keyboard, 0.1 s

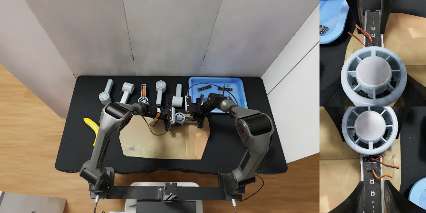R 179 960 429, -31 95 3, 3 -2 100, 19. L 105 983 429, 85 53 -2, -2 0 -100, 59. Camera 1013, 0 89 46, 100 0 0

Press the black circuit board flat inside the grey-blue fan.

R> d3 x3 L> x41
